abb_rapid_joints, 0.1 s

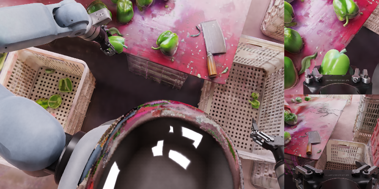R joints -118 69 69 136 27 -29 -28, 293 -324 564, 77 22 -60, 28 -96 0, 104. L joints -15 -17 76 -107 -60 40 13, 396 266 433, 20 -27 -94, -78 -63 2, 69. Camera 63 26 1431, 18 7 -98, 35 -94 0
T_ROB_R: MoveAbsJ [-118.4,69.3,69.2,136.3,26.5,-28.7,-28.1], vmax, fine, tool0;
T_ROB_R: g_MoveTo 103.6;
T_ROB_L: MoveAbsJ [-15.2,-17.2,75.7,-107.2,-60.3,39.7,12.7], vmax, fine, tool0;
T_ROB_L: g_MoveTo 68.7;

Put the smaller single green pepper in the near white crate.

T_ROB_R: MoveAbsJ [-119.4,67.8,69.0,136.3,28.4,-27.8,-26.0], vmax, fine, tool0;
T_ROB_L: MoveAbsJ [-13.8,-12.2,76.9,-110.5,-60.0,38.4,11.1], vmax, fine, tool0;
T_ROB_L: g_MoveTo 62.2;
